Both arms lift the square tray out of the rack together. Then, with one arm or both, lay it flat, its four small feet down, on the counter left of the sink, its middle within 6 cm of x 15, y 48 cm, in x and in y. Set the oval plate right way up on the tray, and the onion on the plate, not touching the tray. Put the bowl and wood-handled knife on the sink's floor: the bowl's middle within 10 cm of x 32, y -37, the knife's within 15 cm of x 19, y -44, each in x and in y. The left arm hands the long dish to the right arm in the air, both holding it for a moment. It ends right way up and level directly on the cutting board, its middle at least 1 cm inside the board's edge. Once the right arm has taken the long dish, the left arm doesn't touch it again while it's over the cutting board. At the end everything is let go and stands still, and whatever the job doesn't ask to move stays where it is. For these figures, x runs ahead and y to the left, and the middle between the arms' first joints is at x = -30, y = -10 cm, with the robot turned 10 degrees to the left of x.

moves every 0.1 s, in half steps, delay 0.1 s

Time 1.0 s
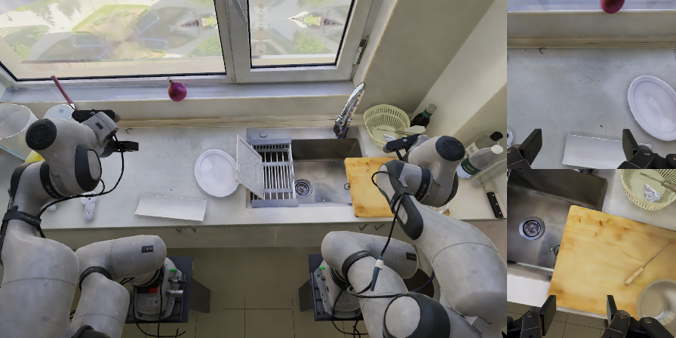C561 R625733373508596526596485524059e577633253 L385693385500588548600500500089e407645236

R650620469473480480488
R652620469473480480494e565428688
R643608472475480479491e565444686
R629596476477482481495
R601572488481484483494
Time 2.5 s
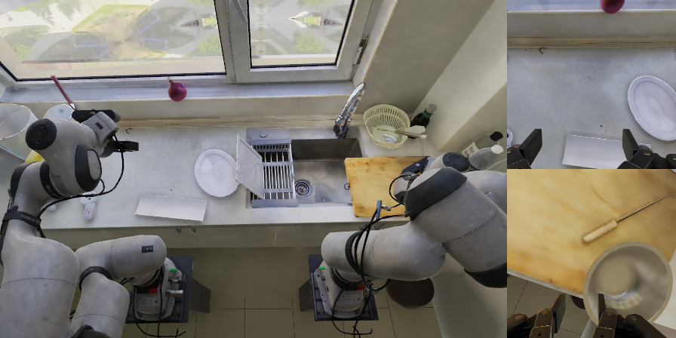C561 R658760365520597509588478542040e589619294 L385693385500588548600500500089e407645236

hold
hold
hold
R506516500
R510530499
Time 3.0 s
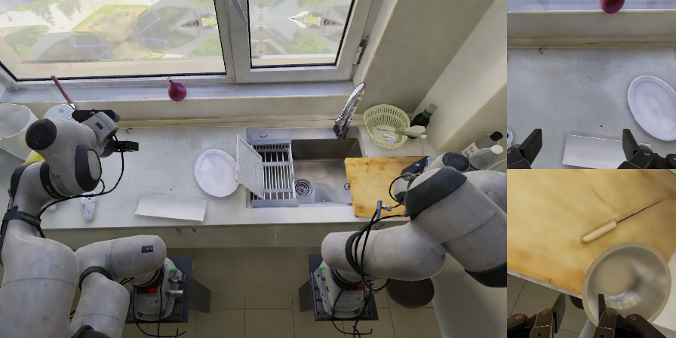C561 R658761366521597510587477543040e589619297 L385693385500588548600500500089e407645236

R516554497
R518572497
R518576497
R518574495
R514564495
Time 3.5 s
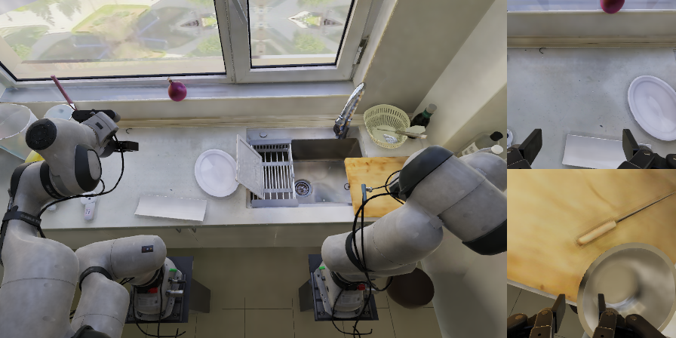C561 R661770366520597512588477542040e590621311 L385693385500588548600500500089e407645236

R512556495
R510536493
R508520492
R504508494502504504460
R498502498504504504460
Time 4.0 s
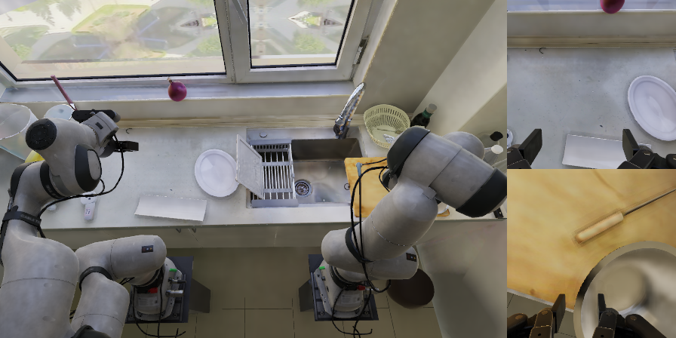C561 R662777366521597508587477544038e591624324 L385693385500588548600500500089e407645236

R496500498504504504463
R496498498502502502472
R494498500502502502481
R494498500502502502490
R492500498500502504490
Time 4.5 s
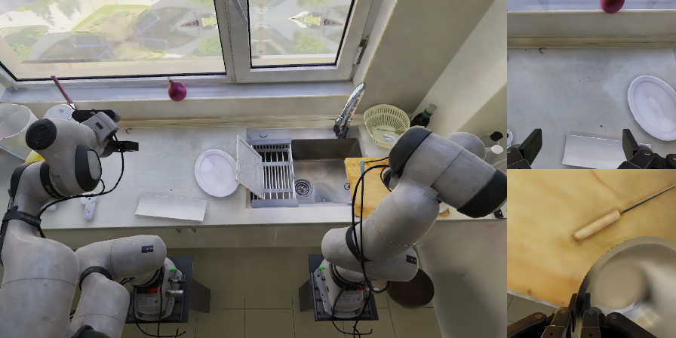C561 R663777366521597509588477542010e592624324 L385693385500588548600500500089e407645236

R492500498500500502490
R492500498
R492500498
R492500498
R492500498
R492486498
R494470498
R496448498
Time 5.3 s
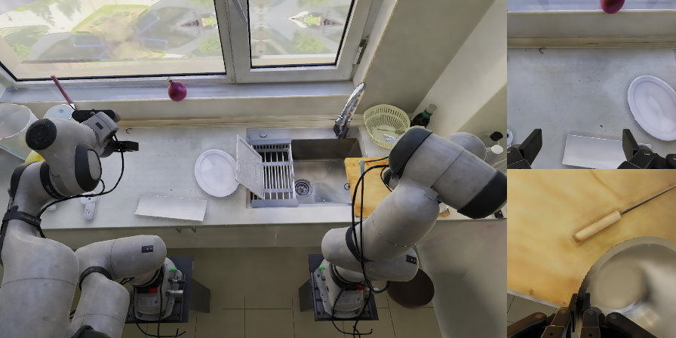C561 R662776365520598509587478544010e592623321 L385693385500588548600500500089e407645236

R496428504
R496428506506504502491
R494434508508506502491e512484371
R498452508508506502491
R503468510506506500491
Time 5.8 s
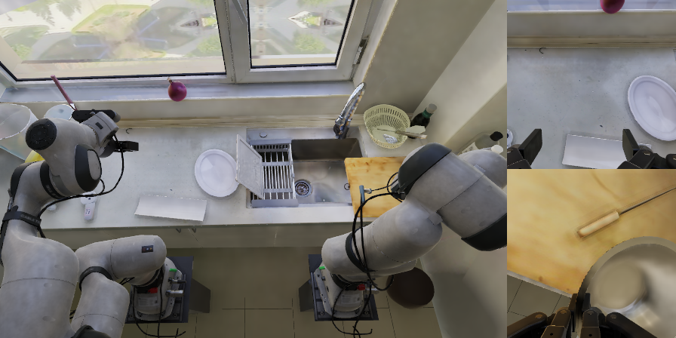C561 R661767364519598508587479545010e591620308 L385693385500588548600500500089e407645236

R507482510504506498491
R510490507502504496491
R512492505
R514492505
R514492505
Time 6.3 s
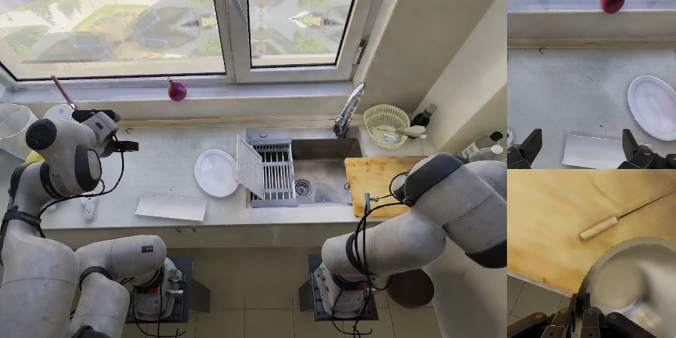C561 R660765365519598509588479544010e591620302 L385693385500588548600500500089e407645236

R512492507
R510494507
R506496506
R502498504
hold
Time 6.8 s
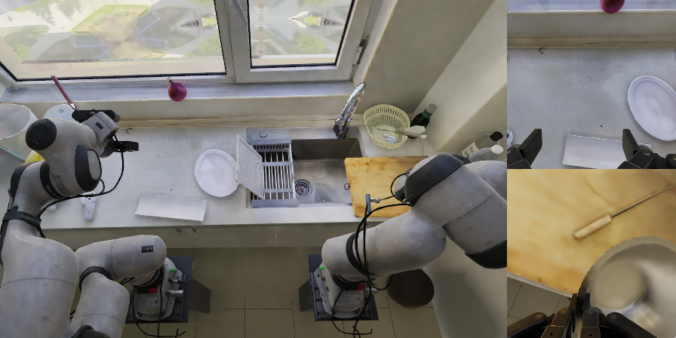C561 R662764366521597509588478542010e591620302 L385693385500588548600500500089e407645236

hold
hold
R479500509498492500491
R455498519496484500491
R406496538492468500491
R361494550488454503491
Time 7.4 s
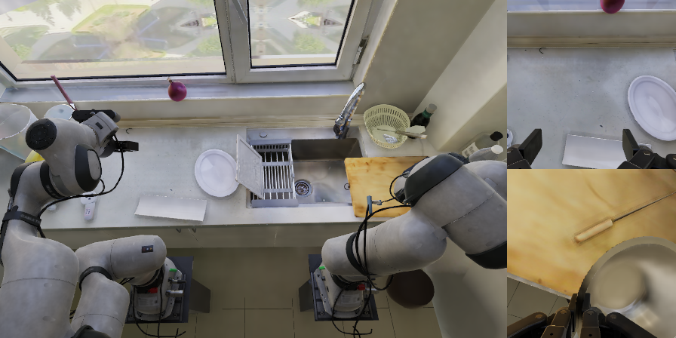C561 R658764368521597509584477550010e591619301 L385693385500588548600500500089e407645236

R329490558484444503491
R317488561484440503491
R315486561482438501491
R317486557482438501491
R319488555480436499491
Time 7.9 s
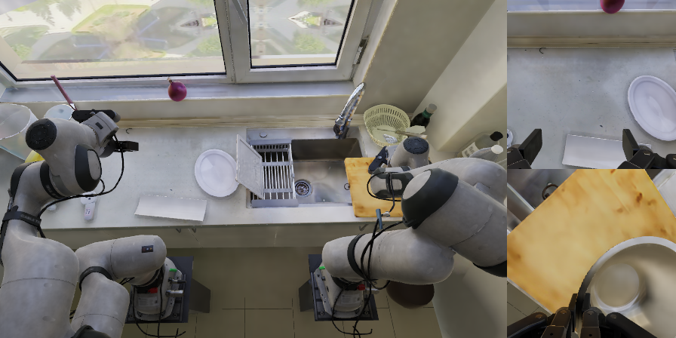C561 R626762383518598507559483579010e589619297 L385693385500588548600500500089e407645236

R321490553478434499491
R321494553478434501491
R325496556476434501491
R342518567482440501491
R356542579486444503491
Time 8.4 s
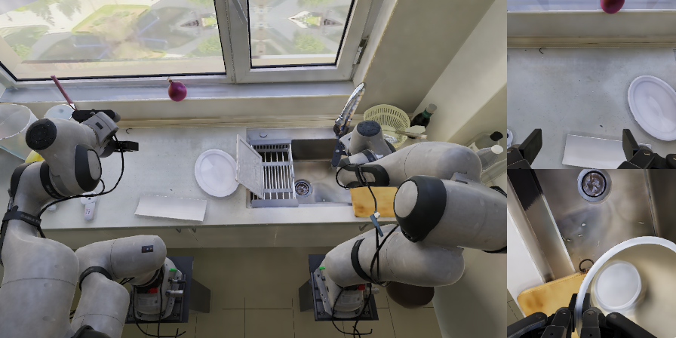C561 R591759395516599506522491597010e584619303 L385693385500588548600500500089e407645236

R391588589494456506491
R418624601505466510491
R454656603511478509491
R486634575508486504491
R502644570510492501491
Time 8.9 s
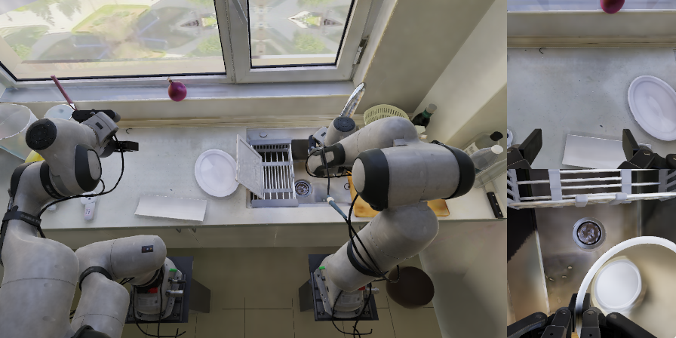C561 R571774412505599513504486599010e571623326 L385693385500588548600500500089e407645236

R507610550506494502491
R507632546506496506491
R504656542506498508491
R504688532504498508491
R505716522
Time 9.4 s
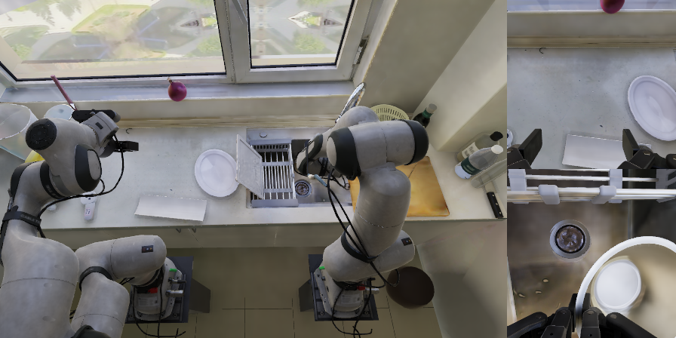C561 R571795421502598520502480598010e566638350 L385693385500588548600500500089e407645236

R503718514
R499708510
R494674508
R492642506
R494604502
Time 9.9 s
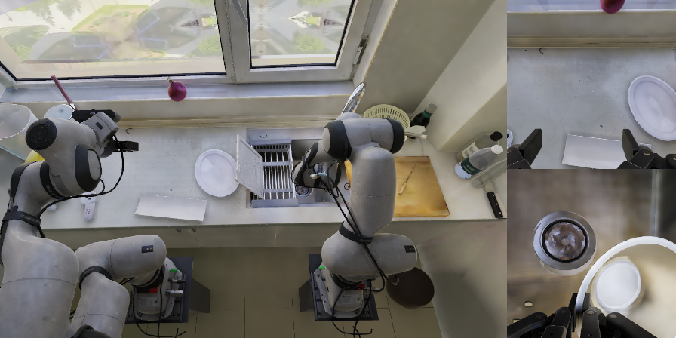C561 R573827423502598519502481598010e570661370 L385693385500588548600500500089e407645236

R494576500
R494548496
R494532492
R493522488
R493518486
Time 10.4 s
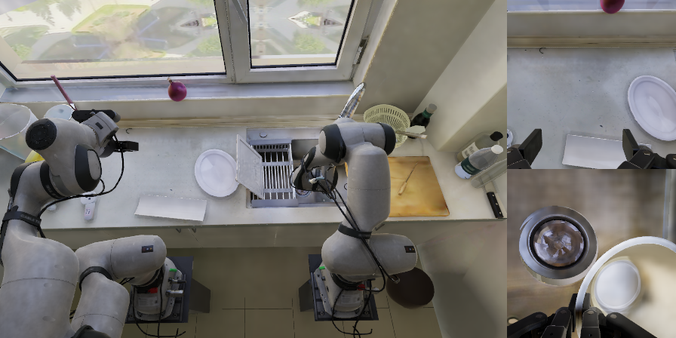C561 R573834425502598520502480598010e571671375 L385693385500588548600500500089e407645236

R495518482498500504521
R495518482498500504521
R497516482498500502520
R499512486498500502512
R499508490
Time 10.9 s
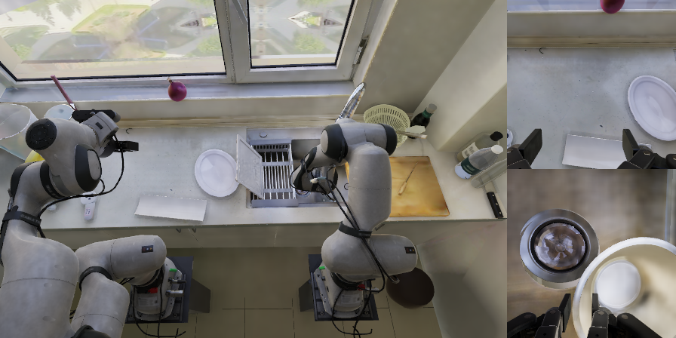C561 R572836424501598519503481598030e572672375 L385693385500588548600500500089e407645236

R500502494
hold
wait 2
R500476494
R499454490
R501404478
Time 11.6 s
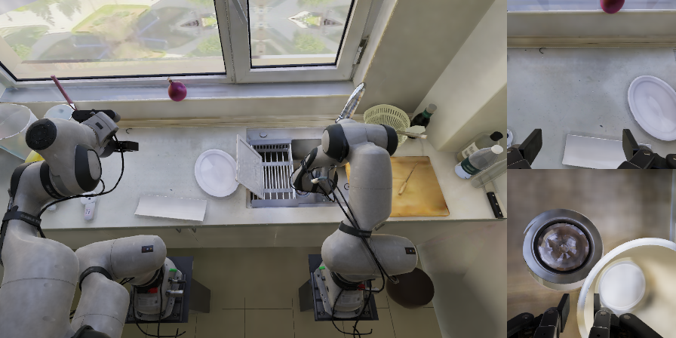C561 R572836423500598519502481598030e573669374 L385693385500588548600500500089e407645236

R500358468
R499320454
R498298438
R503292422492502500500
R509292411490502499500
